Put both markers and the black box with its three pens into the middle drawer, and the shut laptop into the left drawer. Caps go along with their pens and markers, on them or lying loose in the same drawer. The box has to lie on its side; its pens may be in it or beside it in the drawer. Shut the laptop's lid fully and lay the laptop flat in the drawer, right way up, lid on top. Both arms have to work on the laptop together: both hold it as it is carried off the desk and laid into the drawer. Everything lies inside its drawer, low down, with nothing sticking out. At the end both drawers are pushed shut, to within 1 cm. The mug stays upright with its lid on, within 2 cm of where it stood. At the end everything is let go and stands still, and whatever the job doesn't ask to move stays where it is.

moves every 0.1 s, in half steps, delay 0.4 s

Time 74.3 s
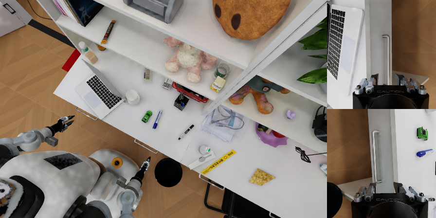C577 R479788238529575560538434565041e463691110 L354794305533574559466567434041e265678226

R496508497
Re475508498 Le506510480
Re474506497 Le507510481
hold
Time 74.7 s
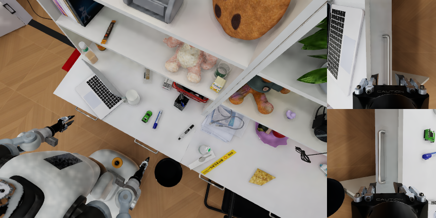C577 R477790237530577557534436569040e458694110 L354794305533574558466567434041e266679223

hold
hold
hold
hold
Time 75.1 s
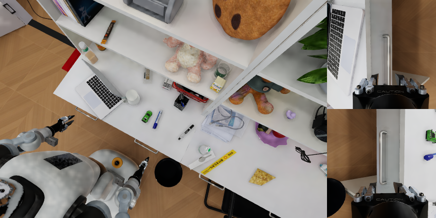C577 R476791237530577556534436569040e455696110 L354794306533574559466567434041e267680221

hold
hold
hold
R507528510 L507528510
R515554522499498498500 L513554518
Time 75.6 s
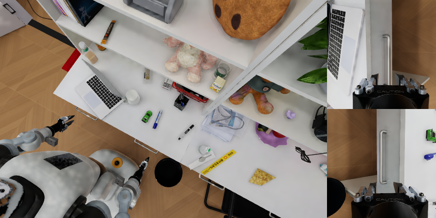C577 R477791237530577556534436569040e455697111 L354794306533574559466567434041e267681221

R515558524 L510560517499498503500
R517554532e478560528 L511558524
R519556540e477566535 L518558534e525572511
R515534528 L510538522e519548498
R513526523 L508532516
R510530526 L511536519
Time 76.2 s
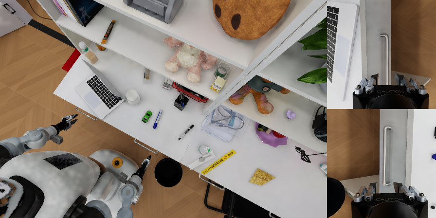C577 R479800240530577556533437570040e455704114 L357802309533574559466567434041e269690224

R510530526 L510534522
R507524519 L508528512
R504516514 L504518505
R502510510 L504514503
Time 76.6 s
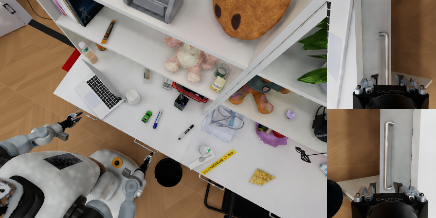C577 R482808245530577556533436570040e452713119 L360810315533574559466567434041e272700225

R499504507503500501466 L503508501498500501466
R496500506503500501466 L501506497497500499466
R497500504500500500476 L498502496499500498476e503502492
R499500503500500500495 L497502499500500500494
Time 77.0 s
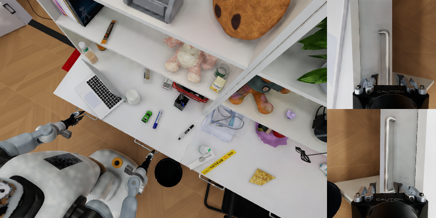C577 R484812248531577556533437570040e453717122 L361814318532574559466567434041e274705227

hold
hold
hold
R492500493 L492500488
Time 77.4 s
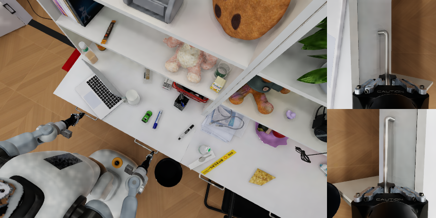C577 R484812249531577556533436569010e453717123 L361815318533574558467567434010e275706227

R487500482 L487500477
R476502463 L474500455
R469502448 L466500441
R473502457 L473500451
R473502457 L474500453
